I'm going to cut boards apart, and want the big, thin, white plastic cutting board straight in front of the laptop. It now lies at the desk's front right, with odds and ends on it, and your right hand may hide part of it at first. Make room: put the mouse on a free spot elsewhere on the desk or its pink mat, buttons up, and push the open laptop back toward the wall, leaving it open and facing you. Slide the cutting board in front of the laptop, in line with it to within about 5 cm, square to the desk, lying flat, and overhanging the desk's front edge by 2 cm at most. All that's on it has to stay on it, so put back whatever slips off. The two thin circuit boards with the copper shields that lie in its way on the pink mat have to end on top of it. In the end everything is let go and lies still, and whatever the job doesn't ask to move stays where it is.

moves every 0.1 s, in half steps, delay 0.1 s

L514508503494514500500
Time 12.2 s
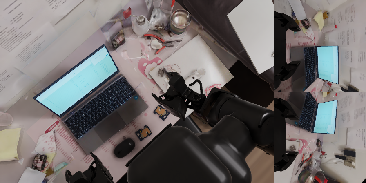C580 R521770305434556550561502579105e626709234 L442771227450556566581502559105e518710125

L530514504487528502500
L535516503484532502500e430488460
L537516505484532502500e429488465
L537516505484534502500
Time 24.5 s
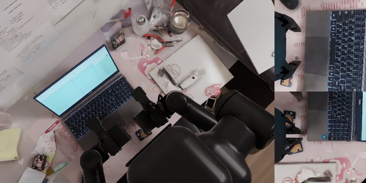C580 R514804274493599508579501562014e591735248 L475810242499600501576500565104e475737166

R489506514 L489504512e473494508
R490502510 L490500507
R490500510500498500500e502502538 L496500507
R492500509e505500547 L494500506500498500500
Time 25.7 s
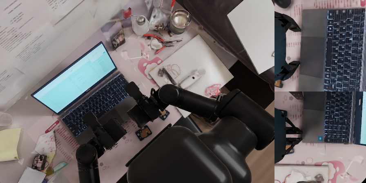C580 R509805280494600507576500565014e590736266 L470811247499600501575500567105e468736171

R483496520501498501500e491498536 L483498515e478494509
R482496519e492496540 L482498513500494500500e475492509
R483498520 L482498513
R482498519501498501500 L482498513
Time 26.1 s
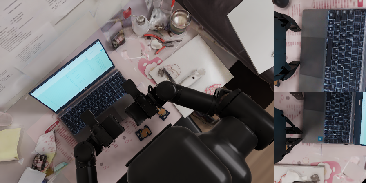C580 R506805282494600507575500566014e588735271 L468811249500600500573500568105e465735172

R482498519 L482498513500496503500
R483496520501498501500 L483498515
R483496520e489494531 L483498515
R482496519e489494534 L482498513501496501500e480492509
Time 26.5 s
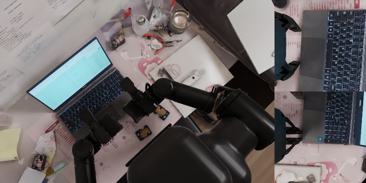C580 R504805285494600507574500567014e585735274 L466811251499600500572501569105e464735175

R482498519501498501500 L483498515e479492508
R482498519 L483498515
R483496520501498501500 L485498513501496501500
R483496520 L485498513
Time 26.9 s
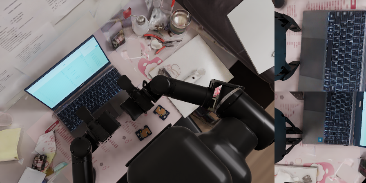C580 R501805288494600507573500569014e583735278 L464811253499600500571500570105e461734176

R482496519501498501500 L485498513
R481496520e486494529 L482496513500496500500
R481496520e486492529 L482496513e482492510
R482496522501498501500 L483498515e479490510
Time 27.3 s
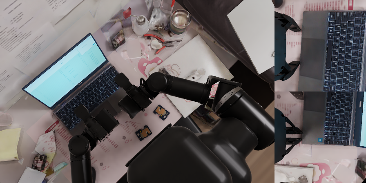C580 R499805290494600507572500569014e581734281 L463811255499600500570500571105e461733178

R482496519 L483498515501496501500
R482498519 L485498513
R482498519 L482498513
R482496519 L481498515
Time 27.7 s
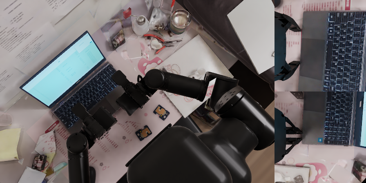C580 R496805293494600507571500570014e578733285 L460811257499600500569500572105e458732181

R482496519e486492523 L479498516
R481496517e486492523 L481498517
R482496519 L481498517e481488515
R483496517 L482498516e478488515
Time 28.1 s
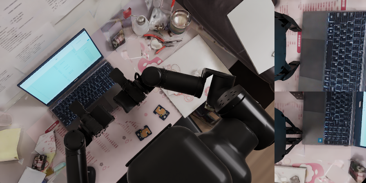C580 R494805295493600507571500570014e575732287 L458811260500600501569500572105e456731183

R483496517 L481496515
R482498516 L479496516
R481498517 L479498516
R482496516 L479498516
